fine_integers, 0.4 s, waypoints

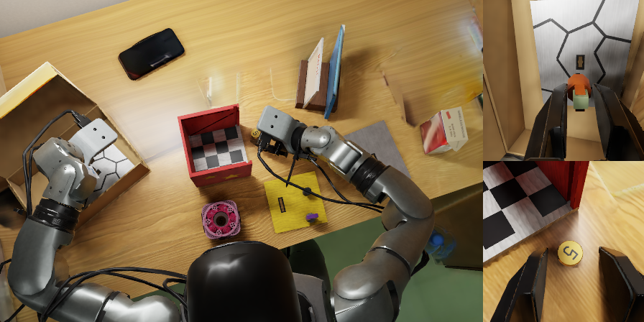R 329 -62 10, 40 66 -64, 86 -51 0, 37. L 293 276 78, 10 4 -99, -79 -60 -10, 17. Camera 97 10 942, 19 -3 -98, -15 -99 0
32866,-6247,982,-21882,-12485,-10306,3694,29279,27595,7784,-27419,13631,-1165,1728

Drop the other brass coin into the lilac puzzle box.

32837,-6105,315,-21737,-12640,-10073,3794,29280,27590,7770,-27390,13605,-1193,0
